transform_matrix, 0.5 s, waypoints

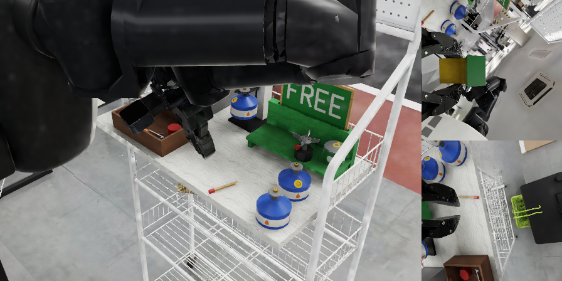R 284 -152 141, 30 3 -95, 24 97 11, 20. L 305 -5 294, -14 -97 20, -73 24 64, 52. Camera -295 -693 720, 61 55 -57, 67 -75 0
right matrix: -0.924 0.236 0.301 0.284 0.258 0.966 0.033 -0.152 -0.283 0.109 -0.953 0.141; gripper: 0.020
left matrix: 0.671 -0.728 -0.142 0.305 0.054 0.239 -0.970 -0.005 0.740 0.643 0.200 0.294; gripper: 0.052

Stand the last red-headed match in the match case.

right matrix: -0.912 0.333 0.239 0.265 0.323 0.943 -0.080 -0.176 -0.252 0.004 -0.968 0.097
left matrix: 0.671 -0.728 -0.142 0.305 0.054 0.239 -0.969 -0.005 0.740 0.643 0.200 0.294; gripper: 0.011
